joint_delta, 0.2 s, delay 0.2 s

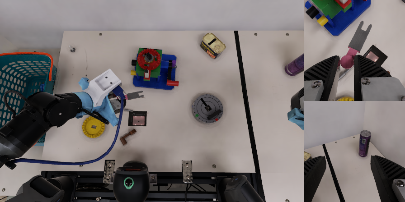R joints -57 38 -39 47 41 -51, 235 -420 289, 84 -39 -38, -42 -91 1, 68. L joints -29 77 -52 -15 39 31, 283 88 137, 37 -38 -85, -76 -65 -4, 20. Camera 109 -27 685, 29 1 -96, 1 -100 -1

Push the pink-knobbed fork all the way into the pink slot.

R500500500500500500501 L668566437316590842480
